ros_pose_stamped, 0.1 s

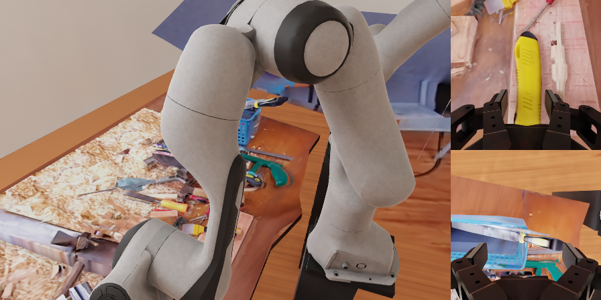R 326 -227 300, -2 0 -100, -100 0 2, 85. L 334 480 37, 4 -56 -83, -99 8 -10, 44. Camera 86 837 808, 25 -72 -65, -94 -33 0
right_pose: {position: {x: 0.3255, y: -0.2269, z: 0.2996}, orientation: {x: 0.707, y: -0.707, z: -0.008, w: 0.007}}
right_gripper: {position: 0.0850}
left_pose: {position: {x: 0.3342, y: 0.4797, z: 0.0367}, orientation: {x: 0.638, y: -0.713, z: 0.232, w: 0.177}}
left_gripper: {position: 0.0442}

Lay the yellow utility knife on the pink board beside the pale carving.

left_pose: {position: {x: 0.3320, y: 0.4880, z: 0.0919}, orientation: {x: 0.638, y: -0.712, z: 0.232, w: 0.177}}
left_gripper: {position: 0.0470}
